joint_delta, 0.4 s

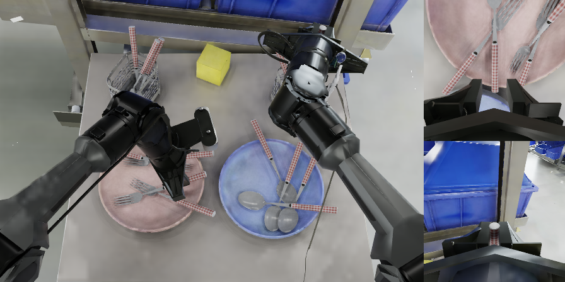R joints 30 102 -93 -65 52 -103, 495 -193 275, 86 -33 -39, -35 -94 3, 11. L joints -34 107 -89 -10 68 44, 316 44 88, 2 -26 -97, 97 25 -5, 32. Camera -2 8 860, 44 -3 -90, 1 -100 3

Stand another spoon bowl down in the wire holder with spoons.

R509507634378455689489 L500500500500500500499
